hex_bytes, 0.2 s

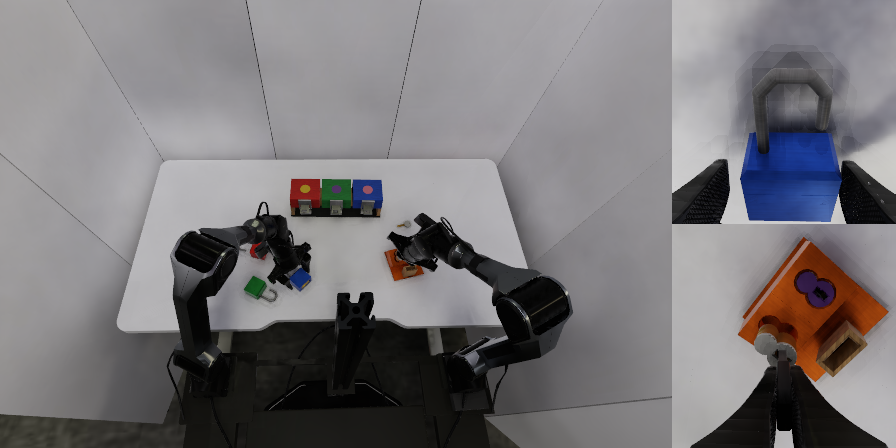R 206 899 424, -9 95 29, 79 24 -56, 7. L -92 974 389, 24 94 -23, 68 1 73, 63. Camera 1003, 2 86 50, 100 -2 0

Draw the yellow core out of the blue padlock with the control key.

7FB7FA8027FE804807FFF8027FF8148008008005E6
